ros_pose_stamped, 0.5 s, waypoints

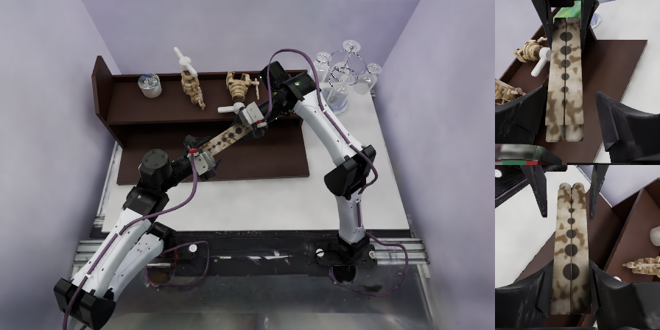R 298 74 290, -37 81 -45, 68 57 47, 44. L 242 144 274, 65 -75 -10, -70 -54 -47, 68. Camera -167 39 971, 46 0 -89, 3 -100 2
right_pose: {position: {x: 0.2979, y: 0.0740, z: 0.2896}, orientation: {x: -0.249, y: -0.814, z: -0.394, w: 0.347}}
right_gripper: {position: 0.0440}
left_pose: {position: {x: 0.2421, y: 0.1436, z: 0.2741}, orientation: {x: 0.579, y: -0.465, z: 0.659, w: 0.121}}
left_gripper: {position: 0.0682}

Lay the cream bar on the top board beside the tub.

right_pose: {position: {x: 0.2971, y: 0.0727, z: 0.2900}, orientation: {x: -0.250, y: -0.813, z: -0.394, w: 0.347}}
right_gripper: {position: 0.0000}
left_pose: {position: {x: 0.2535, y: 0.1350, z: 0.2839}, orientation: {x: 0.571, y: -0.454, z: 0.675, w: 0.112}}
left_gripper: {position: 0.0684}
